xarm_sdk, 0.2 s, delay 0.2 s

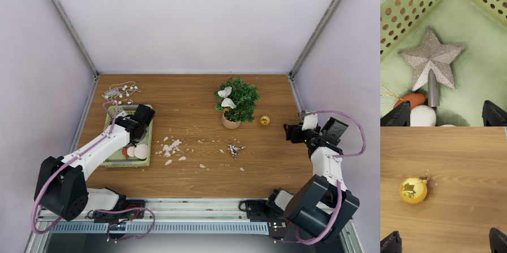R 309 -416 136, 81 8 -59, 9 -100 -1, 64. L 289 282 110, 43 43 -79, 70 -71 -1, 53. Camera -112 19 849, 51 0 -86, 0 -100 0
right.set_servo_cartesian([309.1, -415.7, 136.0, -179.4, -54.0, 4.7])
right.set_gripper_position(607)
left.set_servo_cartesian([288.7, 281.8, 109.9, -179.6, -37.6, 44.2])
left.set_gripper_position(504)

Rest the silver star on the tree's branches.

right.set_servo_cartesian([309.1, -415.6, 136.0, -179.3, -54.1, 4.7])
right.set_gripper_position(614)
left.set_servo_cartesian([285.5, 303.2, 87.4, -178.5, -39.5, 46.3])
left.set_gripper_position(506)
